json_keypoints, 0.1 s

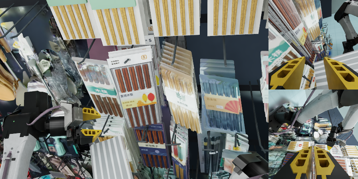R -37 40 1048, 51 86 -10, 6 8 100, 3. L 207 110 1158, 36 -89 -29, -91 -27 -30, 44. Camera -248 -204 1743, 69 26 -67, 19 -96 -18
{"right": {"points": [-98.0, -63.2, 1059.7, -37.8, 38.6, 1036.6, -36.4, 40.4, 1059.4]}, "left": {"points": [164.0, 216.3, 1192.9, 177.7, 101.1, 1148.5, 236.3, 118.6, 1167.6]}}

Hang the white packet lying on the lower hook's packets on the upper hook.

{"right": {"points": [-91.1, -71.0, 1104.5, -40.0, 35.4, 1080.5, -35.2, 35.6, 1099.9]}, "left": {"points": [163.9, 216.2, 1192.8, 177.4, 101.0, 1148.2, 236.4, 118.5, 1167.5]}}
